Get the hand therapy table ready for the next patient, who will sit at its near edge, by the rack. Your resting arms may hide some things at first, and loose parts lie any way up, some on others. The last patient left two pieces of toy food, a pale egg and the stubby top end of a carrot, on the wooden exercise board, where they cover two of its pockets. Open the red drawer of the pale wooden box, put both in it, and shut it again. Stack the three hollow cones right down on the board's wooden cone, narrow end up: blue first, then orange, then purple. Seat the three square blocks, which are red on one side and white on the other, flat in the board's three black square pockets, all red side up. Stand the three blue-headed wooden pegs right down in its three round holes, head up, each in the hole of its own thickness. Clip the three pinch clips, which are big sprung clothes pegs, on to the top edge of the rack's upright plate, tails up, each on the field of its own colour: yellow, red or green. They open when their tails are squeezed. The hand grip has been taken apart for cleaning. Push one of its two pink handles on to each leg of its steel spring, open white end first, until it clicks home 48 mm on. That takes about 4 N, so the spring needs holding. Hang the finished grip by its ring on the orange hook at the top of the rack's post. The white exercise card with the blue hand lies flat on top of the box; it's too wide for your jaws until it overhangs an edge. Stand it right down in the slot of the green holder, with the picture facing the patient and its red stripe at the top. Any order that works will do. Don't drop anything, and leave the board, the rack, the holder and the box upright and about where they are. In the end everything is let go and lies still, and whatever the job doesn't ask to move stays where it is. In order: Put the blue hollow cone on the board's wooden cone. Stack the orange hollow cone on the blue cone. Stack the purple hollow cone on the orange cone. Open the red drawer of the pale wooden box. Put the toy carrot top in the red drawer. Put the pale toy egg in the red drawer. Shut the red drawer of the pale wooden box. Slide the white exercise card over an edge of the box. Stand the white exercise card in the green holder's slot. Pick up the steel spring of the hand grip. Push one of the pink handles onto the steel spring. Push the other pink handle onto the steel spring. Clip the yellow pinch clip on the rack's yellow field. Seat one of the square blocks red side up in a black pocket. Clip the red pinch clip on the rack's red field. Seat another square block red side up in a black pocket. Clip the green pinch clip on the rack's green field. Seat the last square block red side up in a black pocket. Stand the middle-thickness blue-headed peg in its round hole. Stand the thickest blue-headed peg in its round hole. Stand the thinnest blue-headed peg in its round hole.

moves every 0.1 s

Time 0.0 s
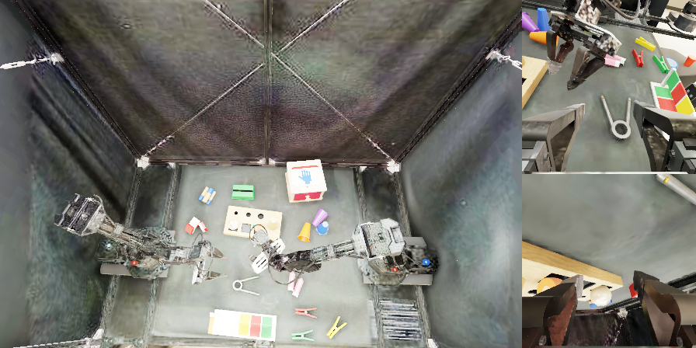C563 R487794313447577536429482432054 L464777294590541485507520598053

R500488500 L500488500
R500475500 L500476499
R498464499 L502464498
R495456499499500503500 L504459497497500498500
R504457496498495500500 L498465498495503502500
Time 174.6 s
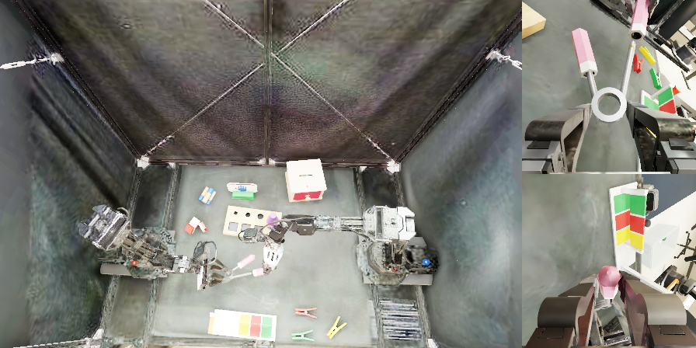C563 R497771289468575443481435426021 L465787289592538487489555583038

R501502503
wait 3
R498501499
R495500498501499500490
R495501499
R495500498
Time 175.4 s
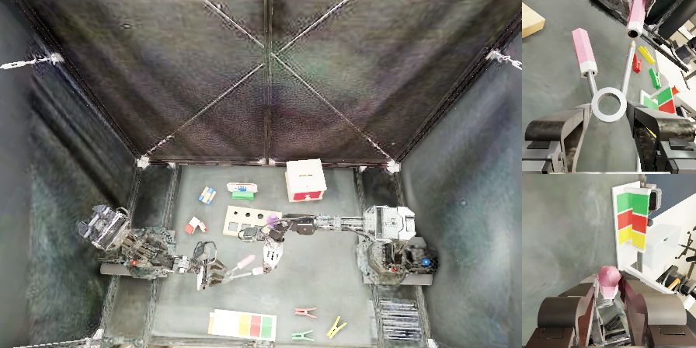C563 R497771290468576443482436425021 L465787289592538487489555583038

R497502498
R497501498
R497502498
R497502498
R498501498
R498501498
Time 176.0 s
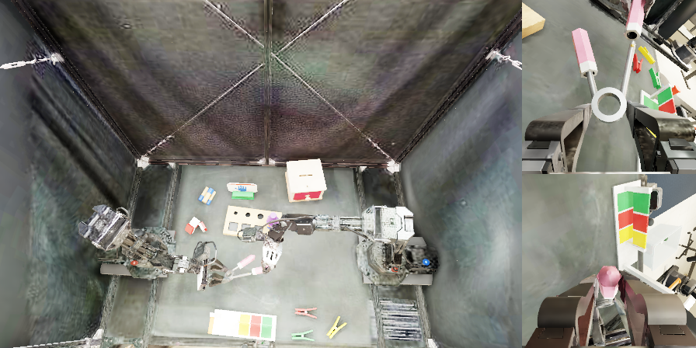C563 R496772290468576443482437425021 L465787289592538487489555583038

R499500497
hold
hold
hold
R500500498
R499500498
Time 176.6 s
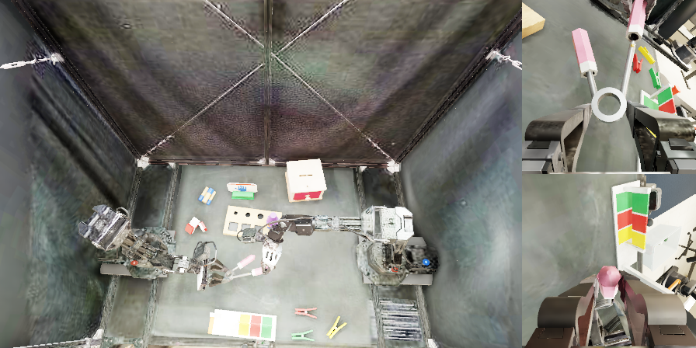C563 R496772289468576443482436425021 L465787289592538487489555583038

R496501498
R493502499
R493503500
R493502499
R493503499
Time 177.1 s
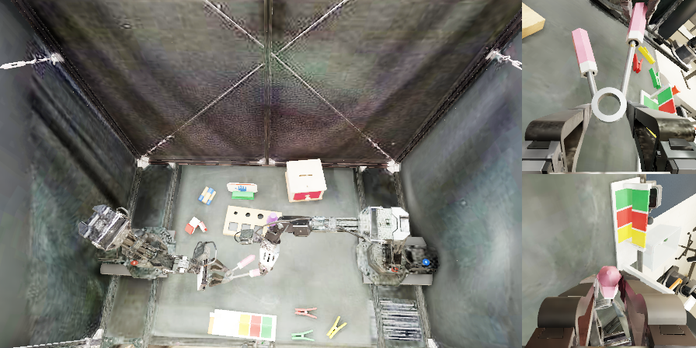C563 R494773289469576443482436425021 L465787288592538487489555583038

R493502499
R493502499
R493502498
R494502499
R493503499
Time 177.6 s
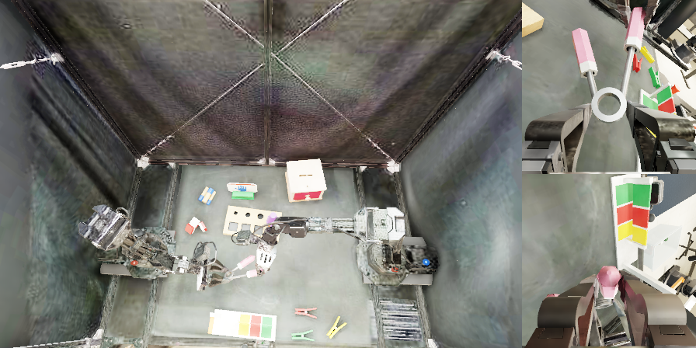C563 R491774288469576443482436425021 L465787288592538487490555583038

R492503499
R493502500
R493502499
R492503499
R493502499
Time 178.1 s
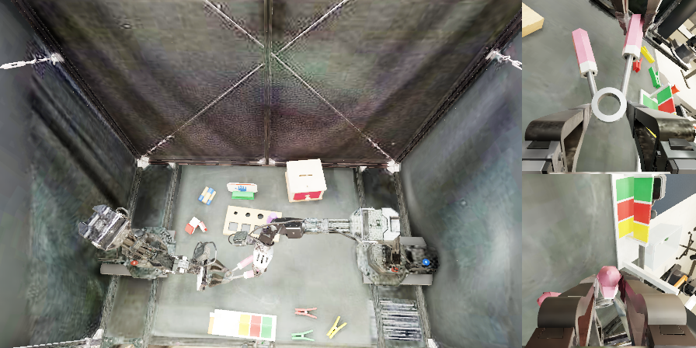C563 R489775288469576443482436425021 L465787288592538487490555583038

R493502500
R492502500
R493502499
R493502500
R492502499
